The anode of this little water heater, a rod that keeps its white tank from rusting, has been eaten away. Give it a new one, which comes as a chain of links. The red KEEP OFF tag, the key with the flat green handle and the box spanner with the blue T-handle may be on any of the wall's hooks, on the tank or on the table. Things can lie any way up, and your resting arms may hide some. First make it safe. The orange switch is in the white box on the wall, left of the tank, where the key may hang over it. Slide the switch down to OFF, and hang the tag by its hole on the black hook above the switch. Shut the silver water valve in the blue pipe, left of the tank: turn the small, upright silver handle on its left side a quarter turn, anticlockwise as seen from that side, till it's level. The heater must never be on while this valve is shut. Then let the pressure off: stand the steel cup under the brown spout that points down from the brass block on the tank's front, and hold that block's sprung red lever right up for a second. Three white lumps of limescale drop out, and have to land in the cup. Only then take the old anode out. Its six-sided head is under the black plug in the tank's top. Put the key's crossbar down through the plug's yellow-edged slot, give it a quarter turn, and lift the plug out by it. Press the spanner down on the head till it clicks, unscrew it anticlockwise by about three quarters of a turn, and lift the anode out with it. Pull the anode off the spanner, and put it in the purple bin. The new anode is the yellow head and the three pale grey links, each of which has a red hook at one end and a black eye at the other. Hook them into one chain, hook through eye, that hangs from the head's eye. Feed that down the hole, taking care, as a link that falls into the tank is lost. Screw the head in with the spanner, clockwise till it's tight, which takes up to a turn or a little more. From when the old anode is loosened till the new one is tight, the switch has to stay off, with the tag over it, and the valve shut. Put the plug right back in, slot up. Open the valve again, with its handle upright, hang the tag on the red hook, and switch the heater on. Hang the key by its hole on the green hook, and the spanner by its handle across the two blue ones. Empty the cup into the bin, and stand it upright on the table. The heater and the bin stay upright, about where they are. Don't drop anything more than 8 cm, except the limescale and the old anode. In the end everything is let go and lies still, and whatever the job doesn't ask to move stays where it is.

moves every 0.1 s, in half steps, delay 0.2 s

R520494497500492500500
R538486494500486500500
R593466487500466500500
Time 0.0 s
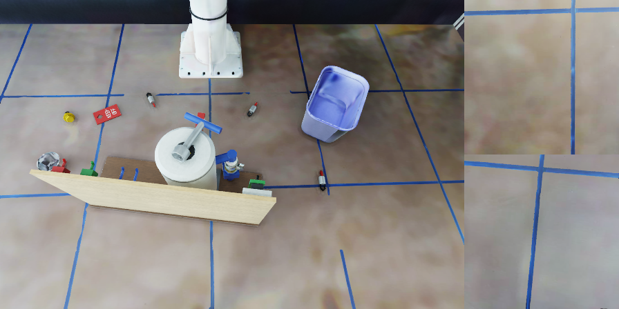C565 R282658351502600502401502485088 L707651376503600509400503498088

R639450479498450500500
R684434474498434500493
R714424469498422500493
R730416468498416500490
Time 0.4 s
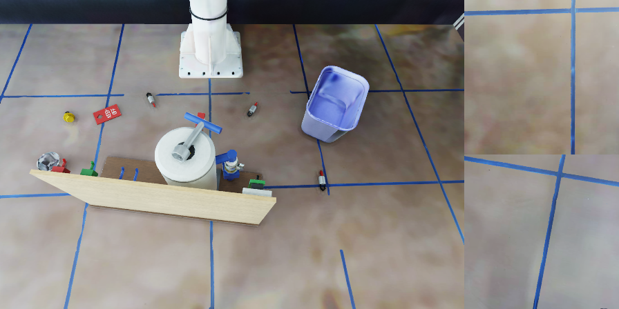C565 R294654349501600502404502470088 L707651376503600509400503498088

R740414469498412500490
R744412469498412500490
R746412469498412500494
R746412471498412500492
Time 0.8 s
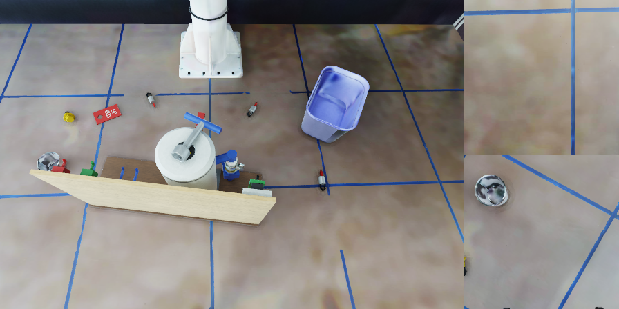C565 R321644344501600501421502439080 L707651376503600509400503498088

R746412471498410500494
R746412471498410500492
R748410471498410500494
R748414469500410500492
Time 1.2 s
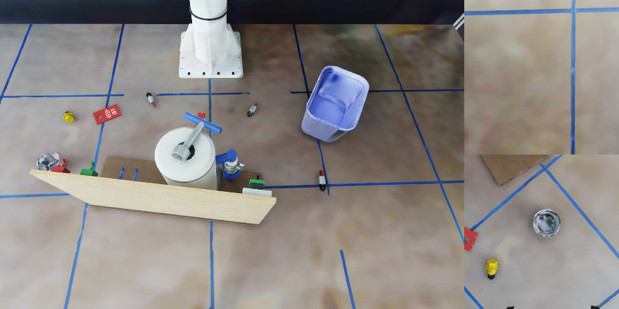C565 R351634340500600501448501415074 L707651376503600509400503498088

R748416469500410500494
R748422467500410500492
R750428465498412500494
R750436463498412500492
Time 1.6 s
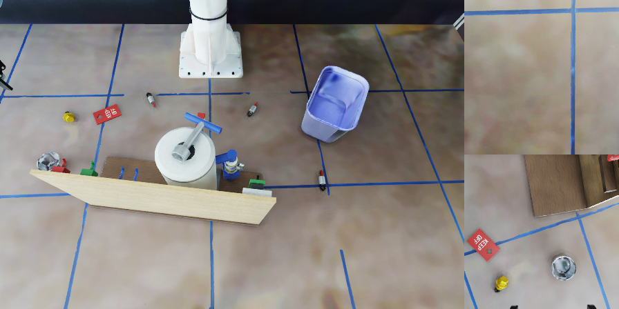C565 R380624336500600501483501401067 L707651376503600509400503498088

R750444459498412500494
R753452457500412500492
R755460455500412500494
R755468451500414500493
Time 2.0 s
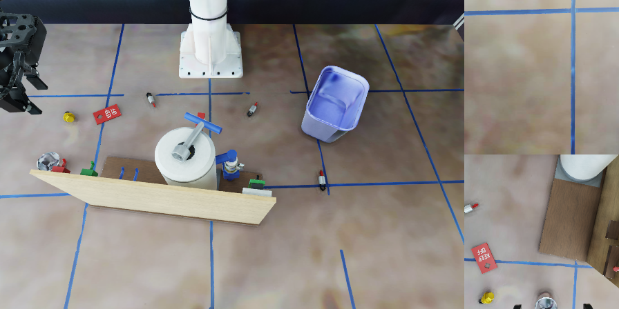C565 R410616331500600500520500402061 L707651376503600509400503498088

R757476449500414500494
R757480447500414500493
R759484448500414500494
R759488448500414500492
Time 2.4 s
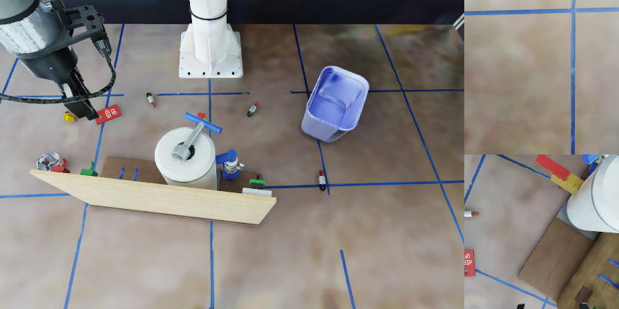C565 R441613325500600500553500415055 L707651376503600509400503498088

R757490445500414500494
R747502443500418500494
R740512438500422500495
R724530434500428498495
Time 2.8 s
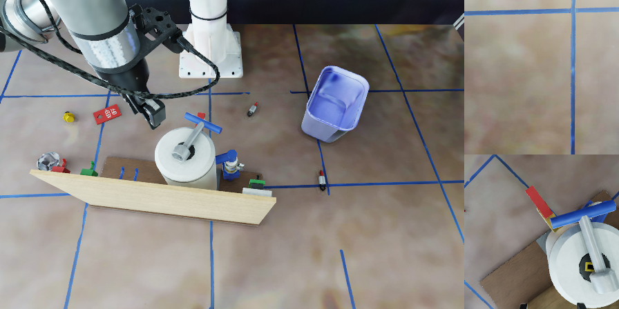C565 R471612318499600500580501440049 L707651376503600509400503498088

R712544429500434498500
R694560424500440498500
R682570421500446500500
R658570428500452500500
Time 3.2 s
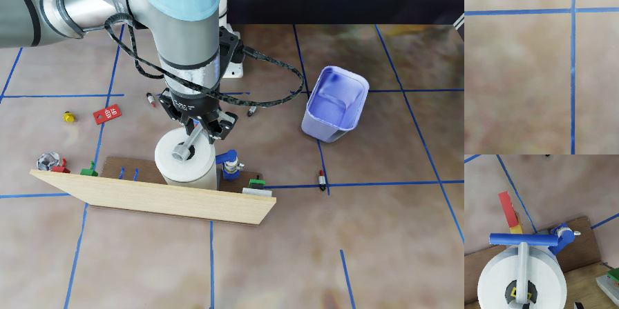C565 R498616309500600500594500465045 L707651376503600509400503498088

R638566435500460500500
R607552452500468500500
R580540464500476500500
R551524479500484500500
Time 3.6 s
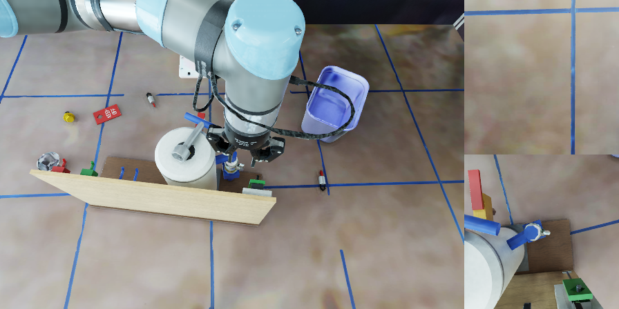C565 R516624300500600500599500484044 L707651376503600509400503498088

R531514488500492500500
R518506495
R510502499
R508500500
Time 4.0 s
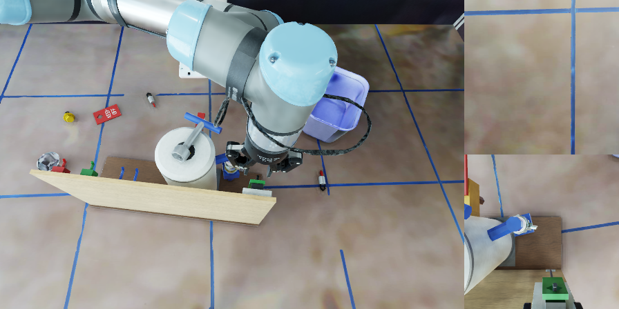C565 R522628297499600500599501490044 L707651376503600509400503498088

R506498500
R504498502
R504498502
R504498502
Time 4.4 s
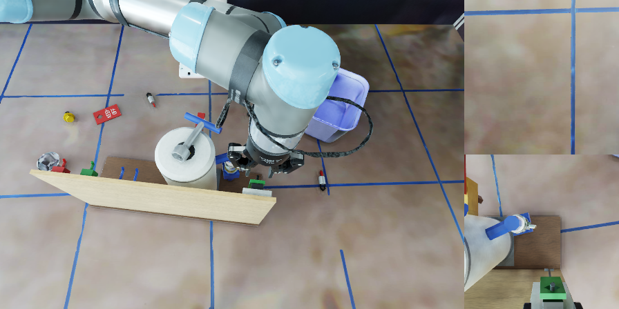C565 R522628297499600500599501490044 L707651376503600509400503498088

R504498502
R504498502
R504498502
R504498502
R504498502
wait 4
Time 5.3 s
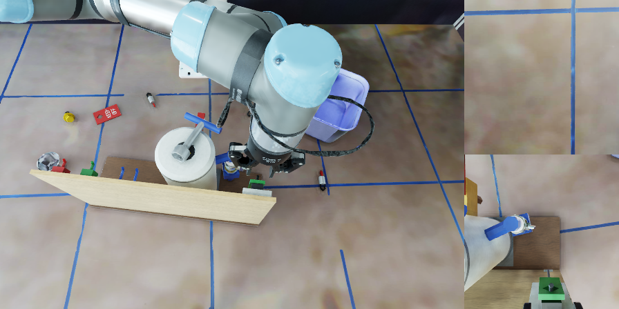C565 R523627297500600500600500490044 L707651376503600509400503498088

hold
R500520496
R500540492
R501566490
R499586488
R497586490
R496584492
R494570496
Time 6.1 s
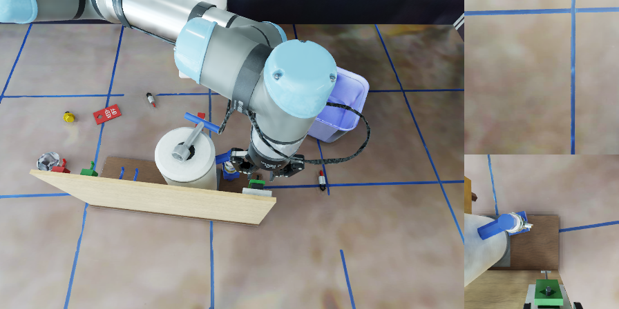C565 R524634296500600500600500490044 L707651376503600509400503498088

R492556498
R492538498
R492526500
R492518500
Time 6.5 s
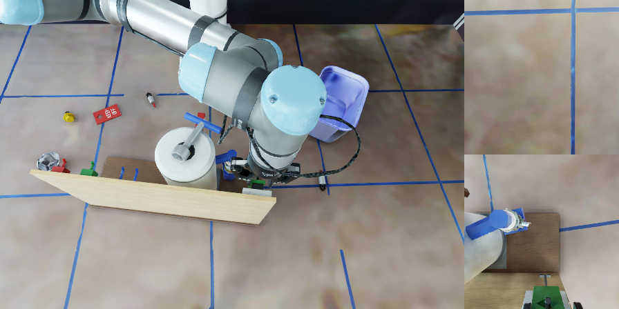C565 R524641296500600500600500490044 L707651376503600509400503498088

R492514500
R492510498
R492510498
R494508498500500500460
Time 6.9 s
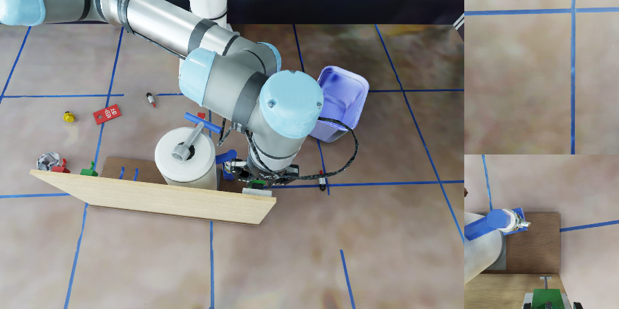C565 R524643296500600500600500490044 L707651376503600509400503498088

R494506500500500500460
R496506500500500500460
R496504500
R500502500500500500464
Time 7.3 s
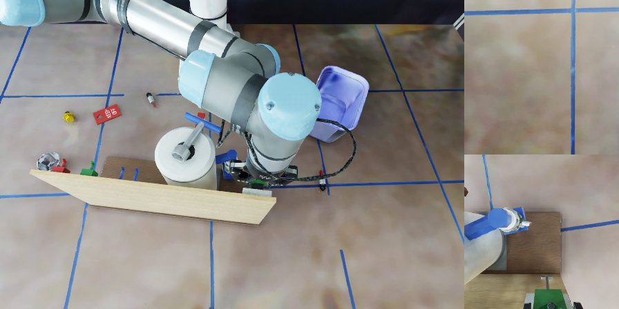C565 R523643296500600500600500490036 L707651376503600509400503498088

R498500502500498500466
R500500502500500500466
R498494502500500500466 L489502485498502496500
R498488500 L476504471497506490500
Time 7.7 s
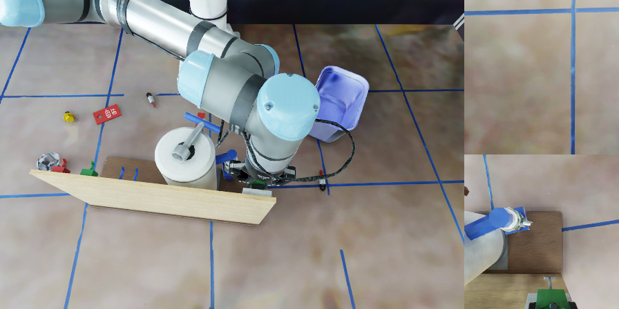C565 R523643296500600500600500490034 L707651376503600509400503498088

R496484500 L444510429493512476494
R496480498 L414516391490520463494
R496482498 L385520362486524455489
R496486496 L364522345483528451489
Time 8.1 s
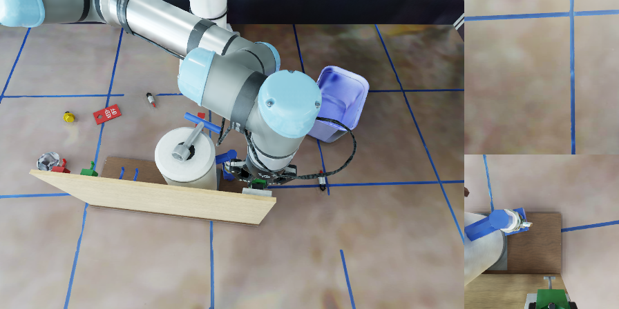C565 R523642296500600500600500490034 L703652371510599507400510501088

R498488502 L342522343476528455489
R499492510 L328520349472528458491
R501494526 L311518360468526466491
R500498542 L301516369463526474493
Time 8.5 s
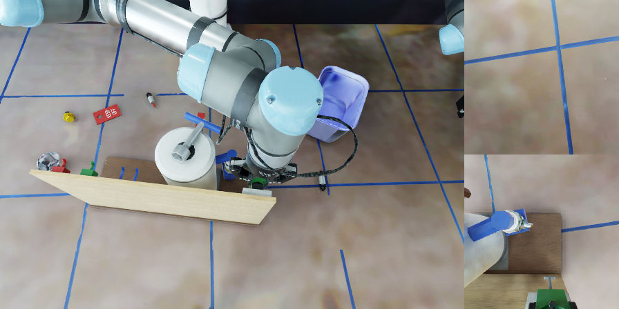C565 R523641297500600500600500490034 L687655353530595498405530511077

R501500558 L290514381461524480491
R502500568 L286514387459524484493
R495454564 L279510402458522490492
R487408559 L276506414458520494493
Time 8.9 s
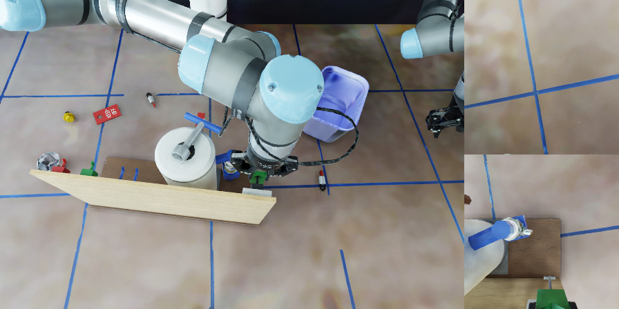C565 R524640302500600500600500490034 L664657337540590481411543515070

R479356551 L269502434458518502492
R472318545 L264496450458516508494
R454302538 L262492463459516514492
R442298535 L259490473459516518493
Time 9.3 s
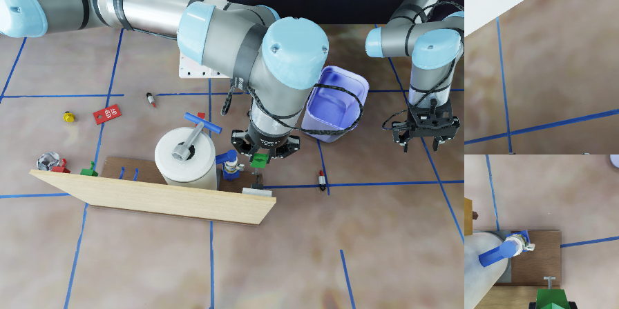C565 R523628309500600500600500490034 L637658327539584462413547515063

R412318533 L259488475459516520492
R382342530 L259486477459514522494
R344380526 L259482471459512526492
R311414522 L259478465458512528494
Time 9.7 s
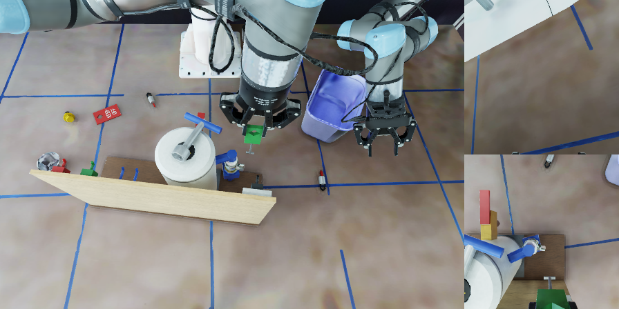C565 R515605313500600500600500490034 L608657323531578446411544513056

R289444519 L262474457460510532493
R275466516 L266472450462510536494
R269486514 L266466448462508540492
R265502512 L268460450464506542494
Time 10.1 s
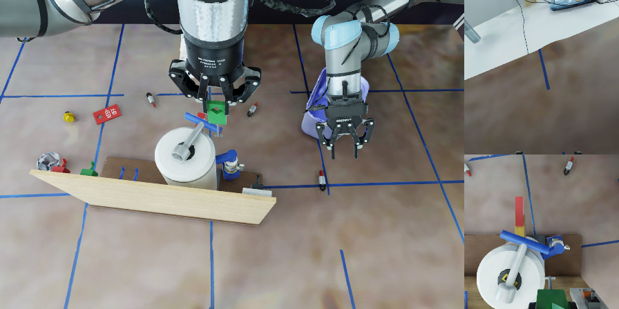C565 R493595316500600500600500490034 L580655319519571432407535511050

R267518510 L268452456464506544491
R271530508 L270446462466504546493
R290556501 L287446469470504544493
R308580496 L307448476472504543494
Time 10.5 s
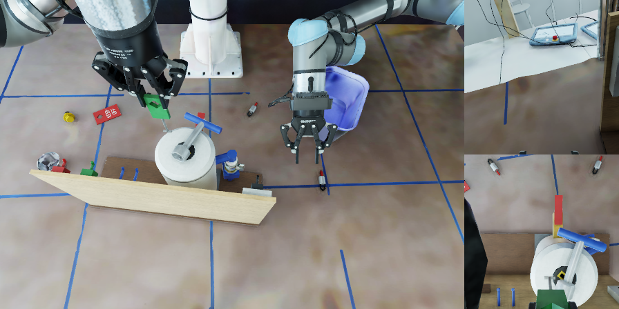C565 R465596317500600500600500490034 L552650313505562421402519509043

R337616485 L349458482478502533500
R361646477 L384466488485502525500
R383668470 L426478492489500517500
R398684465 L456486496493500510500
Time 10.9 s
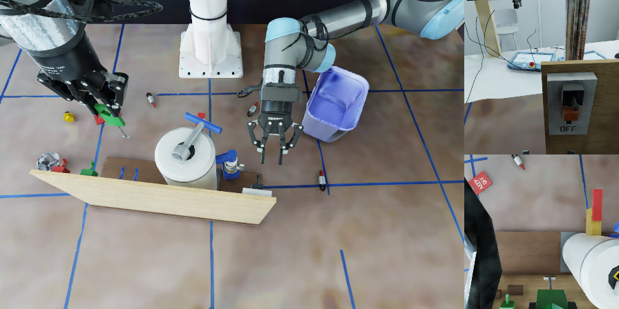C565 R444607316500600500600500490034 L530644310495553415401504509038

R417674470 L476494499498500506500
R427662470 L488496499
R445626477 L494498500
R459596484
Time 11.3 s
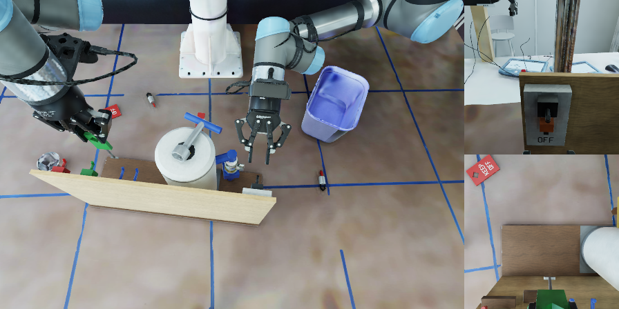C565 R432628312500600500600500490034 L525643309492550414400501509038

R472562491
R482538493
R490520497
R494512498
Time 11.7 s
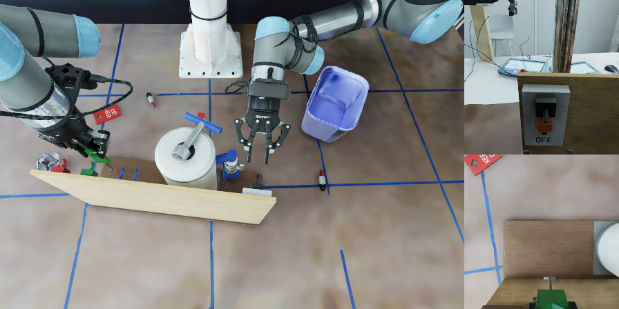C565 R428639310500600500600500490034 L525643309492550414400500509038

R496506500
R496504500
R496502500
R496502500
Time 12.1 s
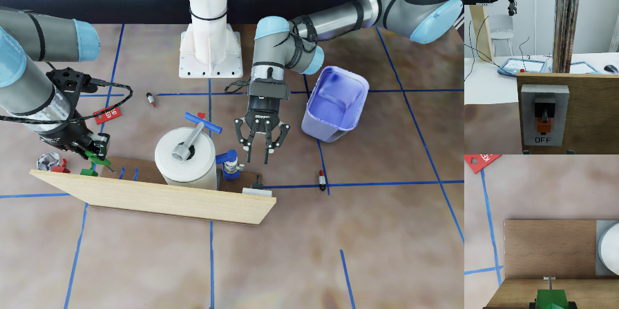C565 R427640310500600500600500490034 L525643309492550414400500509038

R496502500
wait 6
R500500496
R498502492498500504490
R498500492
R500500492
R503498482
R501500472
R502500462
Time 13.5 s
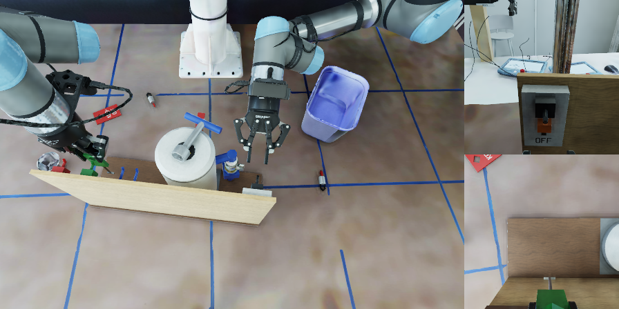C565 R426640309498600499599502490034 L525643309492550414400500509038

R498498454
R500496462
R501496472
R503502484
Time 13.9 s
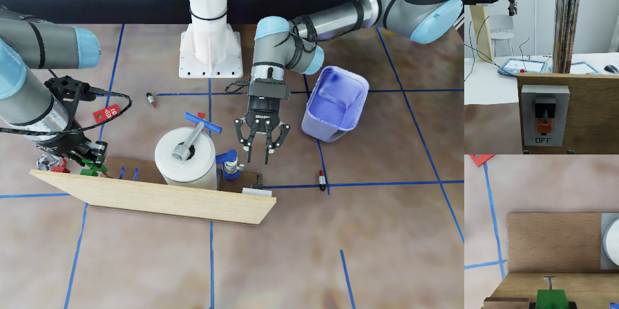C565 R426641305498600499599502490034 L525643309492550414400500509038

R503508490
R504512496
R504516498
R504514500
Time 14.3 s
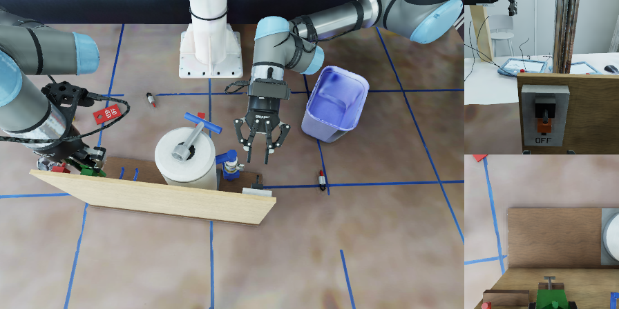C565 R426641303498600499599502490034 L525643309492550414400500509038

R502512502
R502508502
R502506502
R502504500
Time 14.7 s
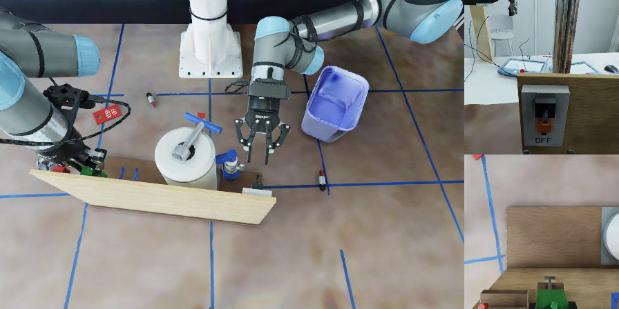C565 R426643303498600499599502490034 L525643309492550414400500509038

hold
hold
hold
hold
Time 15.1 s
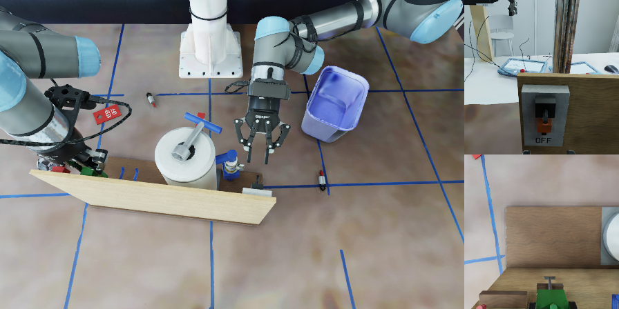C565 R426643303498600499600502490034 L525643309492550414400500509038

R500500502500500500514 L499506486
R500500502500500500507 L497512474
R500500502500500500507 L497524446500502500500
R500500502500500500507 L496532422
R500476502500500500507 L495536414
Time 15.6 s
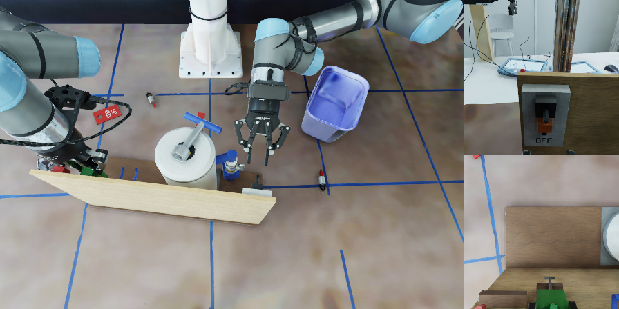C565 R426643303498600499600502490034 L525644307492550414400500509038

R502450502 L495536414
R499430514500514498500 L496530430
R497414524498526498500 L497524446
R489438556498558498500 L498514464
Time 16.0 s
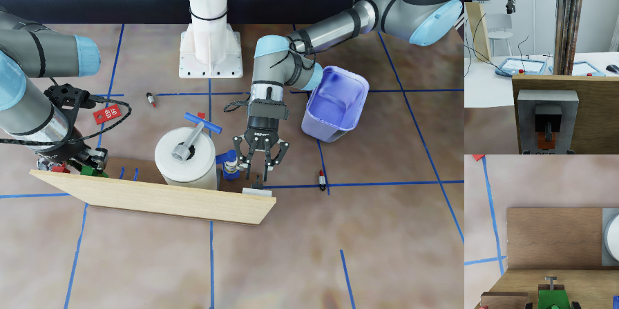C565 R426641303498600499599502490041 L524648298491550414400500510038

R482464581498586498500 L497508478
R475490603500608498500 L499502488498502500462
R470510619500622498500 L498500494498502500462
R470524623502630496500 L498498496498500500462
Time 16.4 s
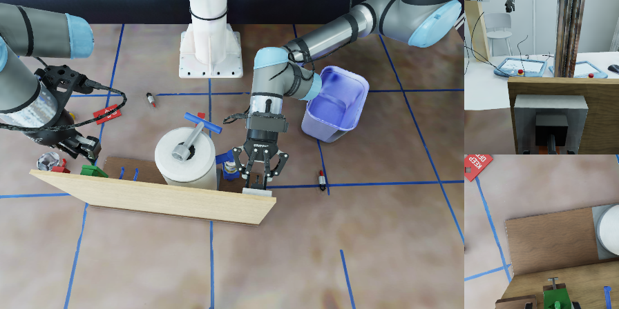C565 R424634310499600499593501464041 L524650294491550414401500510038

R470530623502634496500
R475552603504640492500 L500498498500500500472
R482572581507644488500 L500498498500500500480
R487590563511650485507 L500512498500500500480
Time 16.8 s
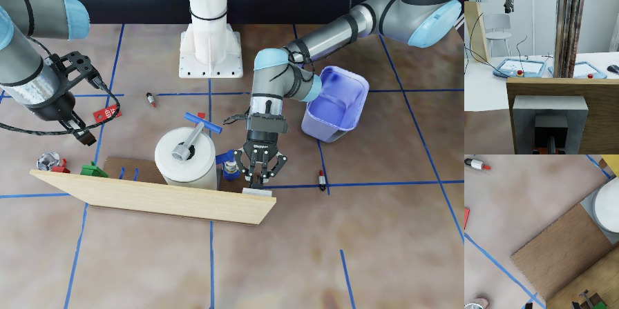C565 R420638325500600500561501421041 L524650293491550414401500511020

R489602552513652481507 L500526498500500500480
R487608551519654481510 L500540498
R483612551523654481510 L500548498
R477610559529656483510 L500538498
